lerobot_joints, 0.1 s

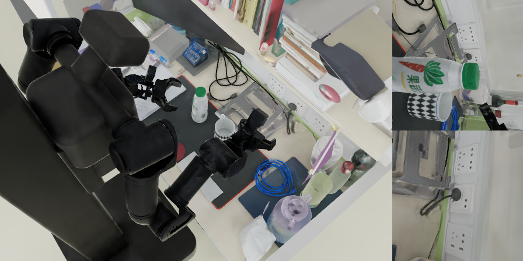R joints 13 -8 0 -124 -5 53 5, 459 -226 163, 82 12 -57, 15 -99 0, 107. L joints 28 19 -10 -102 3 -8 -29, 338 101 112, 69 -68 -25, -71 -71 -1, 107. Camera -130 -607 1341, 30 39 -87, 79 -61 -1
{"right_j1.pos": 13.3, "right_j2.pos": -7.7, "right_j3.pos": 0.5, "right_j4.pos": -124.0, "right_j5.pos": -4.6, "right_j6.pos": 53.1, "right_j7.pos": 5.4, "right_grip.pos": 100, "left_j1.pos": 28.2, "left_j2.pos": 18.9, "left_j3.pos": -10.5, "left_j4.pos": -101.8, "left_j5.pos": 3.3, "left_j6.pos": -7.6, "left_j7.pos": -28.8, "left_grip.pos": 100}

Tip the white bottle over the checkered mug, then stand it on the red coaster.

{"right_j1.pos": 13.3, "right_j2.pos": -7.7, "right_j3.pos": 0.5, "right_j4.pos": -124.0, "right_j5.pos": -4.6, "right_j6.pos": 53.1, "right_j7.pos": 5.4, "right_grip.pos": 100, "left_j1.pos": 24.8, "left_j2.pos": 15.8, "left_j3.pos": -13.9, "left_j4.pos": -99.1, "left_j5.pos": 0.6, "left_j6.pos": -6.5, "left_j7.pos": -27.1, "left_grip.pos": 100}
